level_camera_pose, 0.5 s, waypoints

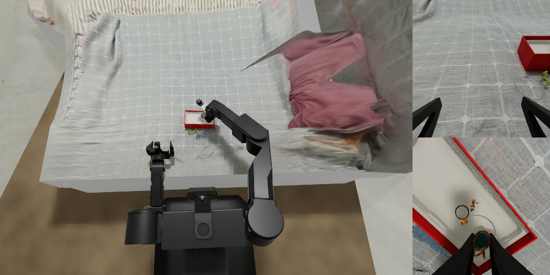R 25 1174 607, -14 98 12, 68 0 74, 18. L -239 1160 442, -2 34 94, 100 0 2, 99. Camera 1235, 1 93 38, 100 -1 0
R506794402486598512568500574018 L440790360498534594600500502099

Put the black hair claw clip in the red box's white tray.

R506795402487598512568500574029
